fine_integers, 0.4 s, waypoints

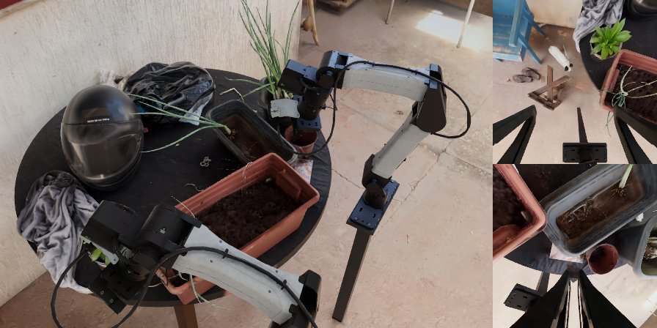R 244 -260 204, 29 -3 -96, 58 -79 20, 13. L 279 355 310, 47 1 -88, 0 -100 -1, 98. Camera -146 610 1090, 36 -57 -73, -85 -53 0
24412,-26018,20387,28281,9647,4048,1276,27926,35474,31028,-30391,20,-7668,9820

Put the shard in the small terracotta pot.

27160,-37720,12706,27108,10586,6624,840,27948,35483,31045,-30384,21,-7684,9820
